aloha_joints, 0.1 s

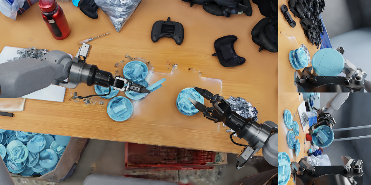R joints -63 8 2 107 -31 33 27, 442 -166 158, 50 86 -4, 10 -2 99, 87. L joints 138 56 -65 -84 -136 19 67, 440 -31 149, -15 -99 -8, -37 -2 93, 84. Camera 113 -35 1142, 31 3 -95, 11 -99 0
[2.405, 0.976, -1.127, -1.474, -2.377, 0.334, 1.169, 0.95, -1.105, 0.139, 0.038, 1.875, -0.535, 0.583, 0.466, 0.99]

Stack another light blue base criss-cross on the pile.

[2.443, 0.958, -1.149, -1.519, -2.442, 0.291, 1.160, 0.87, -1.060, 0.220, 0.052, 1.829, -0.666, 0.632, 0.501, 1.00]
